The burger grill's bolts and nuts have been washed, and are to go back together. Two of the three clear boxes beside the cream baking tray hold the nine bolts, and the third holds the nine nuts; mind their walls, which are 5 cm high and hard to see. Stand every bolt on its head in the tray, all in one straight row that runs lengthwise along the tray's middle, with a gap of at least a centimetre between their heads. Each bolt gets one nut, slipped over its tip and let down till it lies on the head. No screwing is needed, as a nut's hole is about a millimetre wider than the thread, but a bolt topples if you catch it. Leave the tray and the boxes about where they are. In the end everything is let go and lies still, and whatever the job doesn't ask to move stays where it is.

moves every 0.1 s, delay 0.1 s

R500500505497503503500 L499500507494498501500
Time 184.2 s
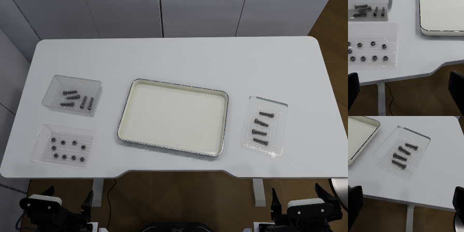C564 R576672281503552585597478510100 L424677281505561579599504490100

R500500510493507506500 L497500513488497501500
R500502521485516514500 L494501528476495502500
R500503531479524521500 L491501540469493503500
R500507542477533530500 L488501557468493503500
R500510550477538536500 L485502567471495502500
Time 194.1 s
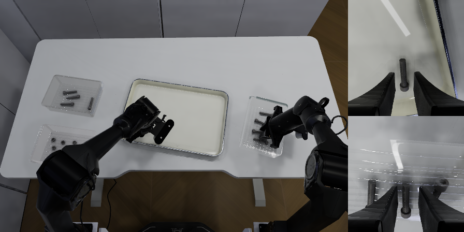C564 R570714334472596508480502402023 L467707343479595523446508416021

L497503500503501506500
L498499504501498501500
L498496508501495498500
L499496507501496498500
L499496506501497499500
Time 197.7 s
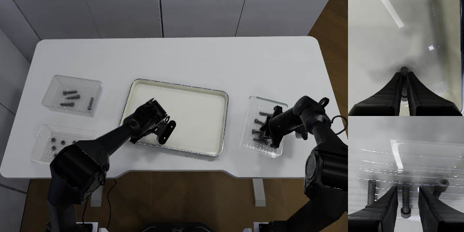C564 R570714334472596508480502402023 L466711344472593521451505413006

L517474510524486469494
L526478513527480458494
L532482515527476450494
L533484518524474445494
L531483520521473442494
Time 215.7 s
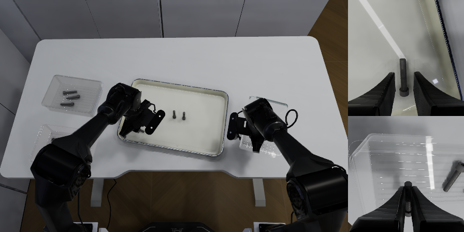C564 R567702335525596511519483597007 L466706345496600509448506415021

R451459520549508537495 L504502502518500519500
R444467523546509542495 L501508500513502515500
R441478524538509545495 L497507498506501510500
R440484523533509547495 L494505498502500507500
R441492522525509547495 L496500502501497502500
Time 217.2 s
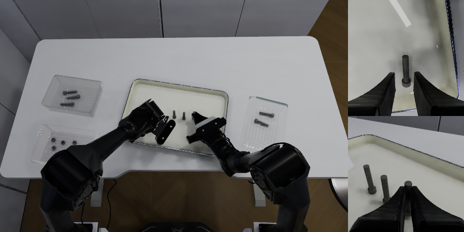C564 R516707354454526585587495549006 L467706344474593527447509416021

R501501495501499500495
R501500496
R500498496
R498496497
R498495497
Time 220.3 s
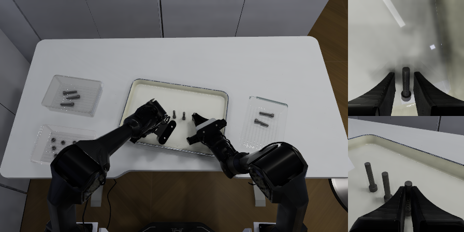C564 R517707353454525585587495549006 L467712345471593522449504414021

L499500498
L499500498
L499500498
L499500497
L499500497
L499500498
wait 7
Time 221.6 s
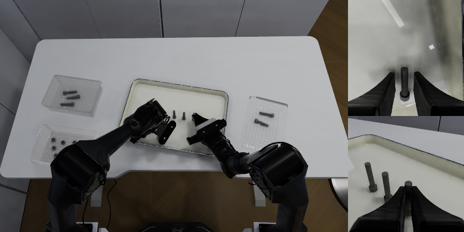C564 R517707353454525585587495549006 L467712345471593521450504414021

hold
L500500500500500500479
L500500500500500500479
L500500500500500500492
L500500500500500500494
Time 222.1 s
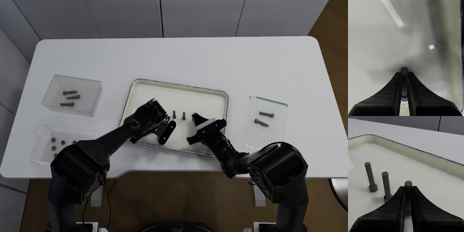C564 R517707353454525585587495549006 L467712345470593521449503414006

L500500500500500500494
L500500500500500500494
R500501500 L500494502505497496494
R500504500499500500495 L499487505509495491494
R499504500 L505480509518490480494
R499505500 L512475514526486470494
R500504500499500500518 L521477517529480459494
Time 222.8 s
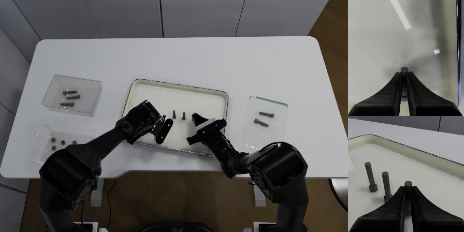C564 R517707353453526585587495549006 L465708345479593529456517412006

R500503500499500500518 L526480519530476451494
R505497497497502501512 L528482520526474445494
R510492494495504503500 L529482520522474441494
R523483492490509507500 L528483520516476440494
R533477491485514512500 L527483520512477438494
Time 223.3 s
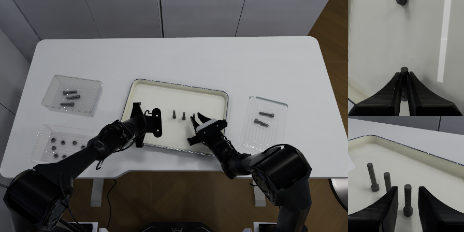C564 R518705351454527585587497549023 L471703349522578559515557419006

R543473494479520518500 L527484518507481437494
R548473498475525523500 L527486516504484437494
R551482500471528526500 L521491515500487443494
R551491501468530528500 L514494515498490449494
R550498501466532529500 L511491515500494461494
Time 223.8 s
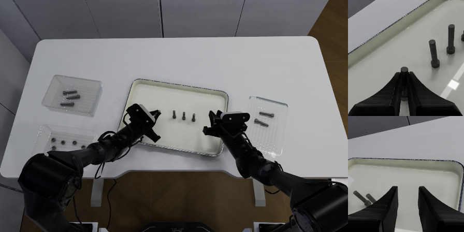C564 R534695347470540586593532518023 L478704355553543573571524434006

R550502500465534530500 L511487513502497471494
R549507499465535531500 L514489505502501483494
R548510498464537532500 L516491499502502490494
R546512497463538533500 L511497494500502495494
R546514496462540534500 L506501492499502497494
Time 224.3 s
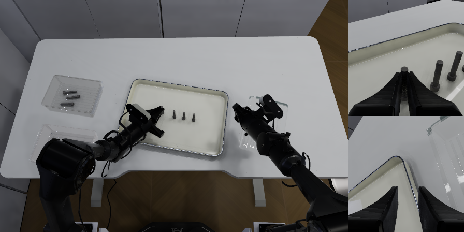C564 R553695345487569571564561453023 L481705358560530575578501437006

R545524494459540534500 L504499494499501497494
R543531493456541536500 L503499495500501497494
R536534493458536534500 L504497496500501497494
R530533493461532532500 L504496497501501497494
R519525494470523525500 L504496497501501497494
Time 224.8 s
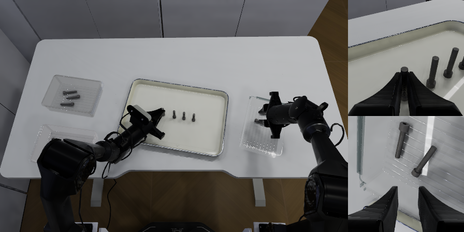C564 R569703344480591535499535407023 L481706357560531574578501437006

R511517494478516519500 L504496497501501497494
R504508496487509512500 L504496497501501497494
R499502497493504507500 L504496497501501497494
R497500497496502505500 L504496497501501497494
R497500498497502504500 L504496498501501497494
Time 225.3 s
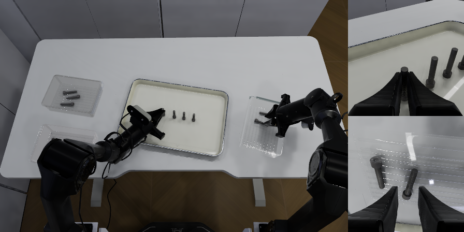C564 R573708343468593520478513403023 L481706357560530574577500437006

R498500498497502503500 L502497499
R498500498498502503500
R498500498498501503500
R498500498498501503500
R498500498498501503500
R498500498497501503500
R498500498497501503500
R498500498498501503500
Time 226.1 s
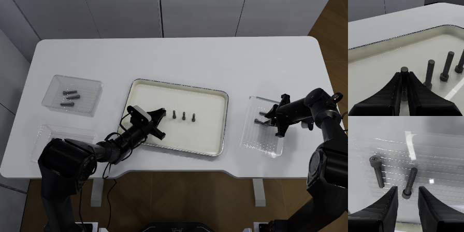C564 R573708343467593520478513403023 L482705356561528574577499436006

R498500498498501503500
R498501498498501503500
R498501498498502503500
R498500498498501503500
R499501498497501503500
R498501498497501503500
R498500498498501503500
R498500497498501503500
R498500497498501503500
R499500497498501503500
R498500497498501502500
R498500497498501502500
R498500497498501503500
R498503497497501503500
R498505497496501503500
R497511496494501505500
R497516496492502506500
R497515496492502505500
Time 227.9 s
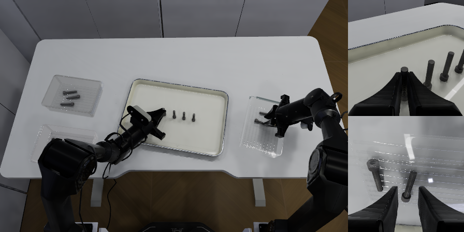C564 R573710343466592517477510403023 L482705356561528574577499436006

R498511497494501505500
R498505498496501504500
R498502498497501504500
R498500498497501503500
R498499498497501503500
